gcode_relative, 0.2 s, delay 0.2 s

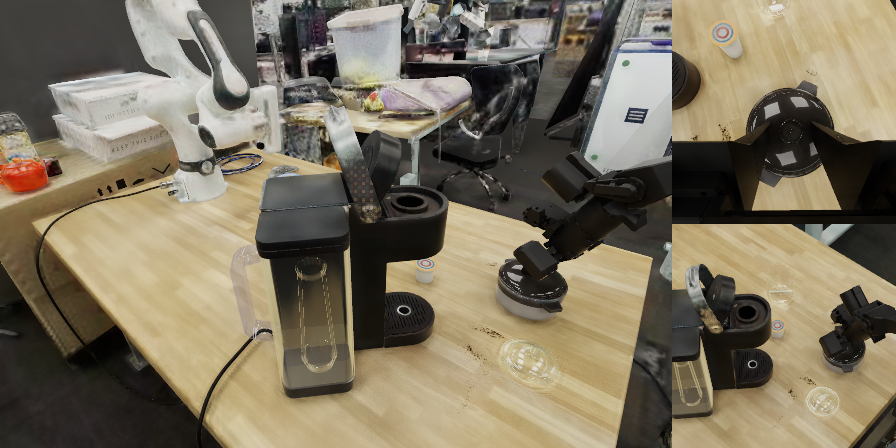R 473 -56 93, 46 -5 -89, -12 -99 0, 45. Camera 255 582 536, 69 -51 -50, -62 -79 -5

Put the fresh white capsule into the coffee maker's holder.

G91 G1 X-3.8 Y0.6 Z26.4 A0.0 B0.0 C0.0 S72.4
